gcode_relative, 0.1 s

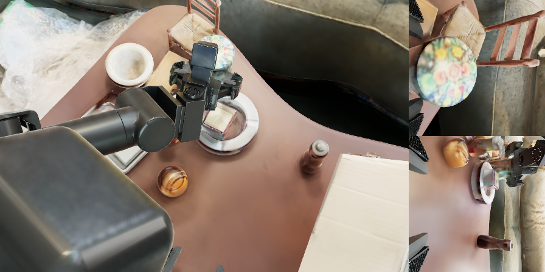R 194 -54 56, 94 8 -34, 9 -100 0, 82. L 572 131 78, 74 21 -64, 26 -96 -1, 82. Camera 86 -119 1135, 30 16 -94, 48 -88 0

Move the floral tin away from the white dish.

T2 G91 G1 X2.7 Y1.1 Z-0.3
